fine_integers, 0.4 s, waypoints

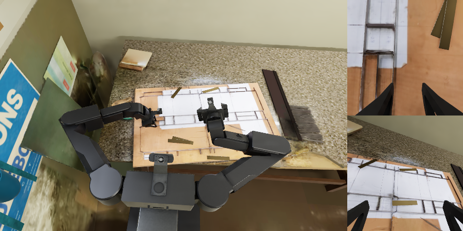R 423 -225 293, 93 -1 -38, 10 -95 28, 100. L 425 77 94, 8 -49 -87, -99 -16 0, 38. Camera -184 -46 1088, 56 1 -83, 5 -100 2
42264,-22498,29295,24419,3647,16353,9951,42541,7723,9437,20970,-17767,5623,3796

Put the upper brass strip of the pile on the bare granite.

42264,-22499,29295,24420,3645,16353,9927,36845,-345,7384,19719,-19665,4632,3732
